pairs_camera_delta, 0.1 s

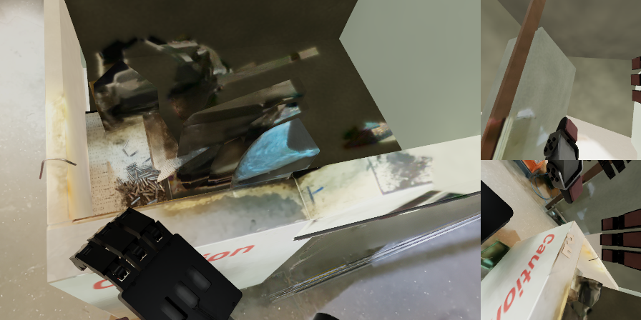R -192 218 525, -96 22 -16, -27 -74 61, 85, tips -29 89 164, 2 177 200, -3 203 177, -2 222 148. L -678 342 409, -30 -38 88, 7 91 42, 122, tips -34 -91 164, 70 -223 214, 64 -250 188, 61 -267 155. Camera 700, 14 -49 -86

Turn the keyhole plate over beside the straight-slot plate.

done
